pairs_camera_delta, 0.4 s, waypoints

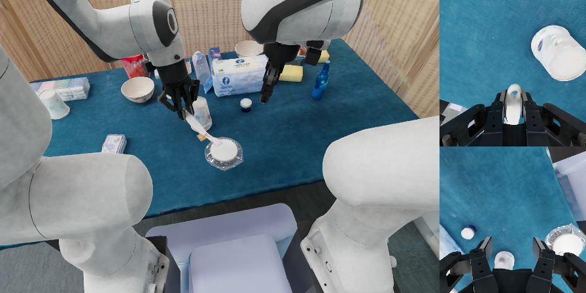R 120 -143 676, -10 58 81, -33 75 -57, 55. L -97 -97 773, 20 79 58, 76 -50 42, 18. Camera 664, -3 -63 -78

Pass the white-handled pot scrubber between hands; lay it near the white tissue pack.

R: position x=-37 y=+25 z=+23 rotation rx=+0.2 ry=+2.7 rz=+7.9 grip=-1 | L: position x=+55 y=-12 z=-10 rotation rx=+1.0 ry=-6.7 rz=-9.3 grip=-17
